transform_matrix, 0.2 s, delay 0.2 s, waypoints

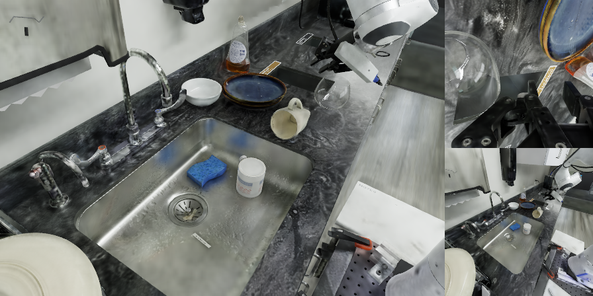R 479 -467 153, 65 -17 -74, 73 39 55, 35. Camera 202 447 554, 43 -62 -65, -79 -60 5
matrix: -0.195 0.734 0.651 0.479 0.903 0.393 -0.173 -0.467 -0.383 0.554 -0.739 0.153; gripper: 0.035

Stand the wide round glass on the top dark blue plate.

matrix: -0.268 0.773 0.575 0.459 0.858 0.463 -0.222 -0.491 -0.437 0.434 -0.788 0.145; gripper: 0.034
